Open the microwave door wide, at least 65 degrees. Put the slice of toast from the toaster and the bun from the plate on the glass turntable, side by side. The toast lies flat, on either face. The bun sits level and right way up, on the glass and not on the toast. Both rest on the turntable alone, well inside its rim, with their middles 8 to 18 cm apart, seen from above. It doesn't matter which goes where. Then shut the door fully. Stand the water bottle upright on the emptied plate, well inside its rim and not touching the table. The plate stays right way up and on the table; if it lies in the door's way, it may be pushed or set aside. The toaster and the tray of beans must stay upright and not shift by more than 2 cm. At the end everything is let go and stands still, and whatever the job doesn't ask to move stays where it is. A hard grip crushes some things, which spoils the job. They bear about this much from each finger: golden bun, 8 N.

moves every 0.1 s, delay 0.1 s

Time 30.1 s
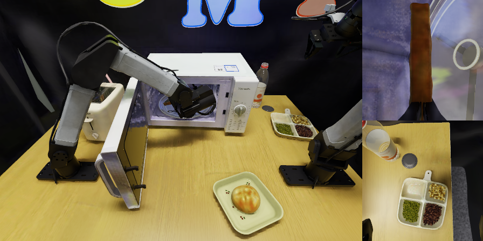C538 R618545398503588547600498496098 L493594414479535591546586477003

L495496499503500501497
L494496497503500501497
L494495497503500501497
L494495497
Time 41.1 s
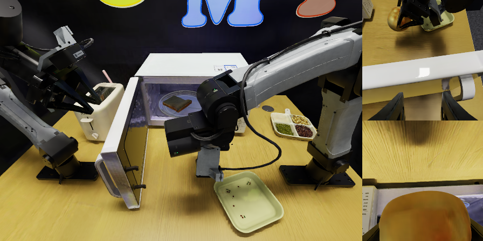C538 R513589346497574567400496501066 L452548329574567495493500400035

R493505578516510494500
R498508578516507494500
R499511571514505496500
R498515565512503497500
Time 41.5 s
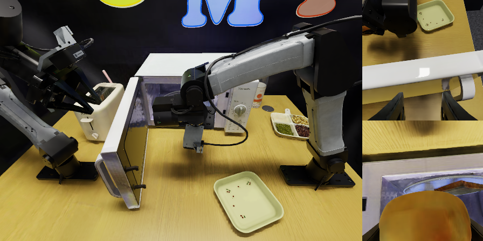C538 R512588371510564576401498515066 L452548329574567495493500400035

R497519556509502497500
R496521550506501497500
R496521545504500498500
R497521542503500498500
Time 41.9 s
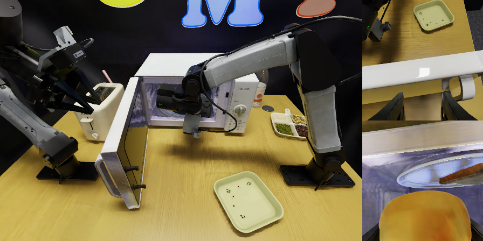C538 R513589388515558580402498520066 L452548329574567495493500400035

R497523537503500498500
R496524534502499498500
R496526526502499498500
R496526521
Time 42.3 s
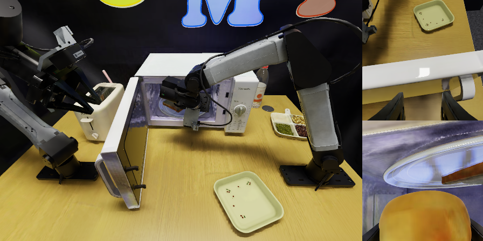C538 R515592402517556581402498522066 L452548329574567495493500400035

R495526516
R496526514
R496522509
R496519506
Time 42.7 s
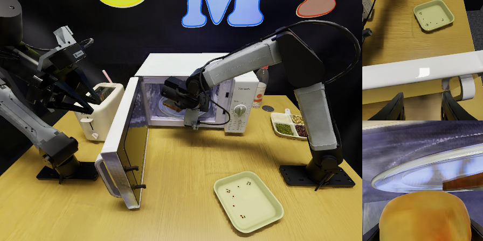C538 R515595406517556581402499521066 L452548329574567495493500400035

R496517503
R497517501
R498517501
R498517501
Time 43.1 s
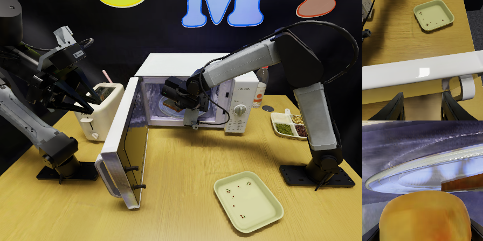C538 R514596408517555582402499521066 L452548329574567495493500400035

R499515500
R499509500
R499502500
hold
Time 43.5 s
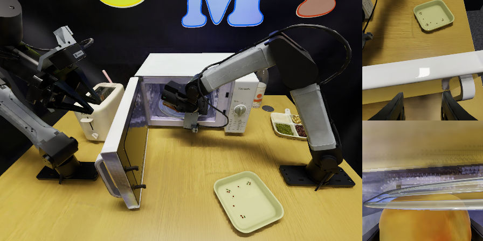C538 R514600408517555581402500521066 L452548329574567495493500400035

hold
hold
hold
R500501500500500499524
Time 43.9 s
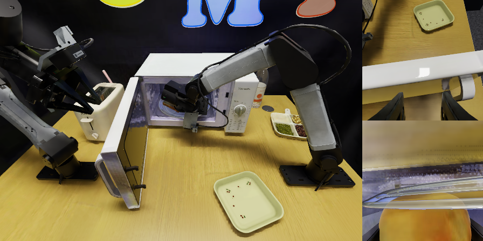C538 R514600408517555582402499521066 L452548329574567495493500400035

R501501500500500499524
R500501500500500499513
R500499500
hold
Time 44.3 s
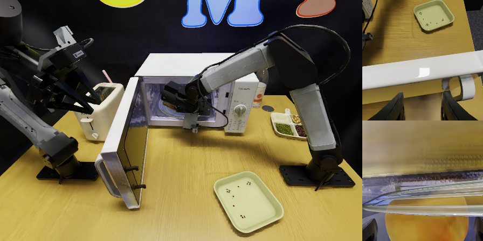C538 R514600408517555581402500521089 L452548329574567495493500400035

hold
R498494491
R497489481
R496483469500499501500
R492476458499498501500
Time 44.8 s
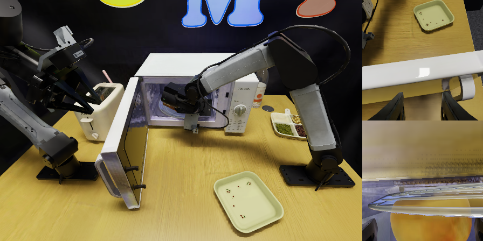C538 R515601407518555581402501521089 L452548329574567495493500400035

R490469442497492501500
R491462432495487501500
R494456424492485503500
R498454421489484505500
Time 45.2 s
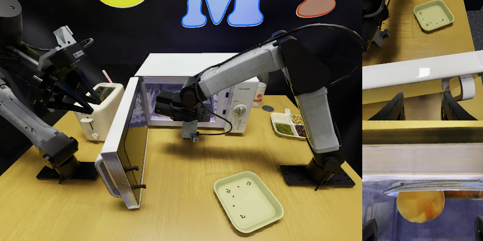C538 R509595388511557581401505510089 L452548329574567495493500400035

R504447429484493515500
R509440438481502525500
R517432453478514536500
R523427463477523544500
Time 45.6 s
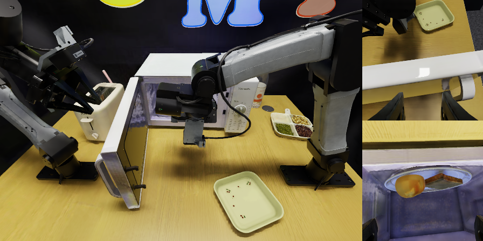C538 R507583369496565576400496498089 L452548329574567495493500400035

R536434473477531545500
R544443480477536544500
R553453487477540542500
R557458492478543541500
